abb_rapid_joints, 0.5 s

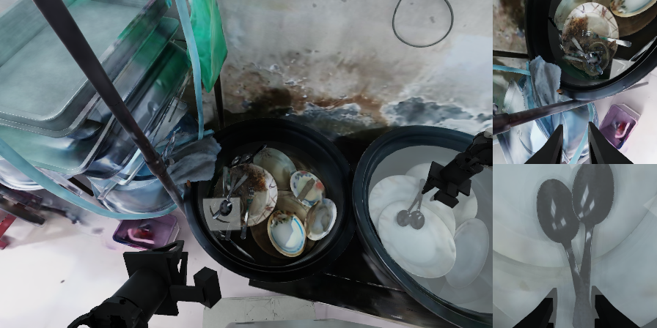R joints -55 -78 88 91 16 37 61, 428 -498 829, -18 13 -97, 64 77 -1, 29. L joints -47 20 2 -163 -66 19 67, 251 174 1054, 66 -25 -71, -75 -11 -66, 21. Torso joints -258. Base. Head -3 60. Camera 166 58 1511, 49 -2 -87, -3 -100 0
T_ROB_R: MoveAbsJ [-55.4,-78.0,87.8,90.7,16.3,36.5,60.6], vmax, fine, tool0;
T_ROB_R: g_MoveTo 28.8;
T_ROB_L: MoveAbsJ [-47.2,19.6,2.2,-162.6,-65.6,19.2,66.8], vmax, fine, tool0;
T_ROB_L: g_MoveTo 21.1;
Set_torso [-258.2];
Set_base [0.0,0.0,0.0];
Set_head [-2.9,60.1];

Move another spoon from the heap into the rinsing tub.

T_ROB_R: MoveAbsJ [-61.5,-80.4,84.0,100.8,8.3,31.1,72.1], vmax, fine, tool0;
T_ROB_R: g_MoveTo 29.7;
T_ROB_L: g_MoveTo 21.7;
Set_head [-2.7,60.1];
